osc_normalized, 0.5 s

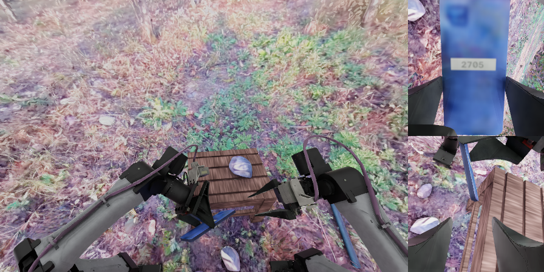R 132 -114 311, -16 96 -25, 91 23 34, 48. L 100 35 280, -29 -78 -55, -24 -50 83, 75. Camera -67 30 823, 69 0 -73, -3 -100 -2

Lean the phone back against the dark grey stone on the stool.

[-0.024, 0.056, 0.002, 0.046, -0.057, 0.104, -0.11, 0.001, -0.004, 0.006, -0.007, 0.002, -0.002, 0.22]
